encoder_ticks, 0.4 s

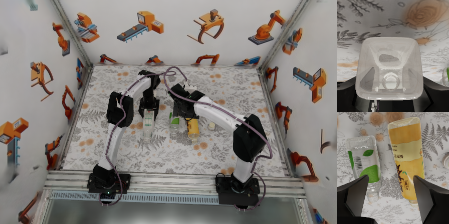R joints 44 106 86 -51 22 46, 321 -61 110, 48 -6 -88, -10 -99 1, 75. L joints -22 143 123 -87 5 -20, 340 137 26, -32 0 -95, 0 -100 0, 56. Camera -135 6 942, 49 2 -87, 3 -100 -1
2548,3250,3027,1471,2296,2572,75,1799,3670,3444,1055,2108,1824,56

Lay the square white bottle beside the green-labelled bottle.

2548,3250,3027,1471,2296,2572,75,1799,3653,3432,1059,2109,1824,75
